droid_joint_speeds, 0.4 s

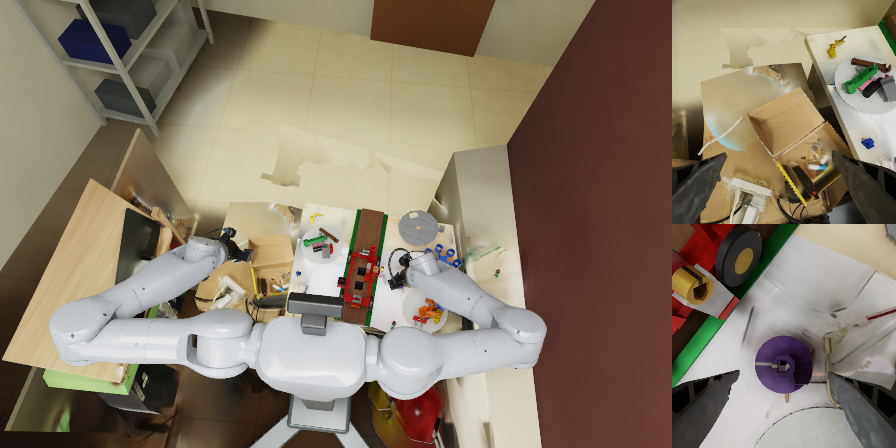R joints -22 -17 -13 -111 88 43 -16, 352 -252 50, 23 13 -96, 49 -87 0, 69. L joints 54 12 -28 -130 -98 29 18, 353 301 183, 53 -15 -83, -26 -97 0, 83. Camera -155 -47 1355, 48 3 -88, 10 -99 2

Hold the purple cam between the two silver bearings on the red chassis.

[-0.03, -0.06, -0.01, 0.07, -0.02, -0.03, 0.01, 0.18, 0.00, 0.00, 0.00, 0.00, 0.00, 0.00, 0.00, 0.00]
